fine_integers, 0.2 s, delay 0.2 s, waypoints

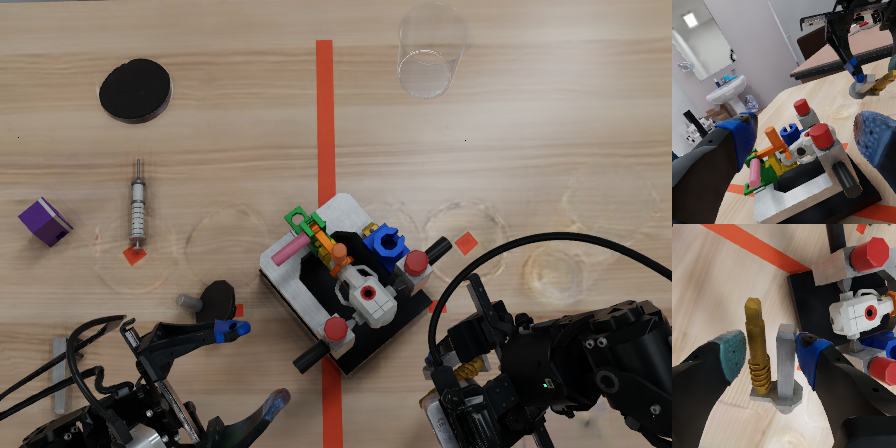R 201 -100 127, 3 55 -83, 88 37 28, 32. L 216 52 171, 38 -90 21, -77 -43 -46, 60. Camera 129 -4 816, 30 -1 -95, -4 -100 0
20051,-9973,12684,-14461,-23663,-7400,3224,21610,5179,17064,11445,-12590,19854,6004

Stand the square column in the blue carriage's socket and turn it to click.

19549,-6739,16157,-11245,-23135,-9610,0,21404,4047,17108,8465,-14545,21318,5924
